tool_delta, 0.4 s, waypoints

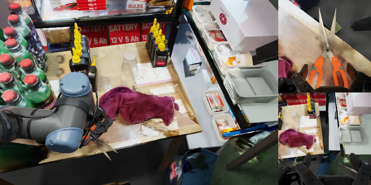R 325 322 333, -6 88 48, 99 0 12, 87. L -138 729 322, 0 100 1, -65 0 -76, 88. Camera 752, 5 81 58, 100 -6 0

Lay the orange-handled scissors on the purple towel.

R593435564505486457501 L501501501500500500500
